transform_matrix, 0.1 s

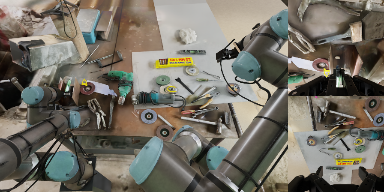R 371 -389 434, 48 0 -88, 1 100 1, 87. L 416 448 141, 58 2 -82, -4 100 0, 13. Camera -160 -17 969, 55 0 -83, -2 -100 -1
right matrix: -0.878 0.009 0.478 0.371 0.011 1.000 0.001 -0.389 -0.478 0.006 -0.879 0.434; gripper: 0.087
left matrix: -0.816 -0.035 0.576 0.416 -0.028 0.999 0.022 0.448 -0.577 0.002 -0.817 0.141; gripper: 0.013

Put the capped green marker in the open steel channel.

left matrix: -0.814 -0.086 0.574 0.399 -0.070 0.996 0.051 0.472 -0.577 0.001 -0.817 0.139; gripper: 0.000
